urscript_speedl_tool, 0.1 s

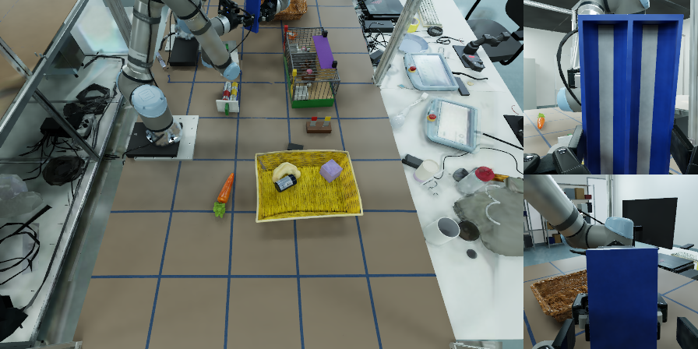R -71 728 1312, 56 17 81, 82 0 -57, 88. L -45 770 1348, -55 -18 -81, -83 0 56, 73. Camera 979, 0 87 50, 100 0 0

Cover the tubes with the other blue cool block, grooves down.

speedl(in_tool([-0.001, 0.000, 0.085, 0.02, -0.01, -0.01]), a=5) # right
rq_move(0) # right
speedl(in_tool([0.000, 0.000, 0.000, 0.00, 0.00, 0.00]), a=5) # left
rq_move(159) # left
